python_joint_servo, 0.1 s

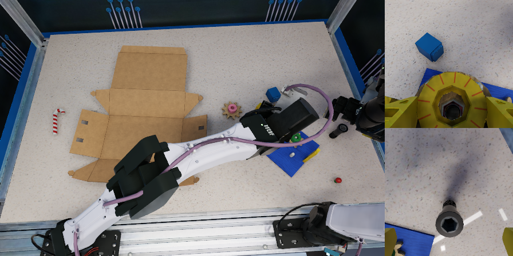R joints -28 84 58 -50 2 7, 267 -442 90, 21 -14 -97, -55 -84 0, 92. L joints -64 141 120 -23 -25 -22, 311 -254 94, 65 -44 -62, -56 -83 -1, 55. Camera -1 6 696, 42 -1 -91, -5 -100 -1
right.servo_j([-0.493, 1.469, 1.020, -0.867, 0.027, 0.121])
right.gripper.move(0.092)
left.servo_j([-1.110, 2.459, 2.102, -0.405, -0.442, -0.383])
left.gripper.move(0.055)

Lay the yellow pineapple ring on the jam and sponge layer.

right.gripper.move(0.093)
left.servo_j([-1.111, 2.447, 2.104, -0.438, -0.427, -0.376])
left.gripper.move(0.050)
